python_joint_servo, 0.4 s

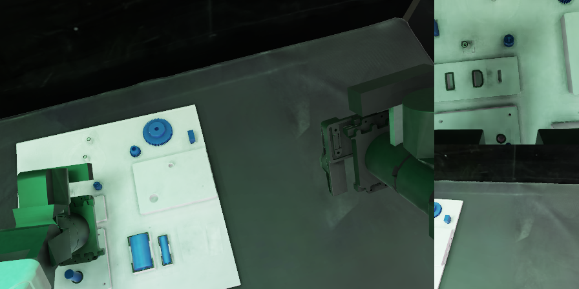R joints 1 72 71 -40 0 0, 340 -244 236, 76 1 -65, 2 -100 0, 73. L joints -12 106 76 -38 -1 -1, 377 174 60, 36 -5 -93, -17 -99 -1, 10. Camera 182 -7 757, 41 -11 -91, -31 -95 -2
right.servo_j([0.013, 1.257, 1.245, -0.700, 0.001, 0.003])
right.gripper.move(0.073)
left.servo_j([-0.205, 1.850, 1.325, -0.665, -0.024, -0.026])
left.gripper.move(0.010)

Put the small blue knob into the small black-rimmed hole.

left.servo_j([-0.187, 1.837, 1.314, -0.667, -0.005, -0.010])
left.gripper.move(0.000)
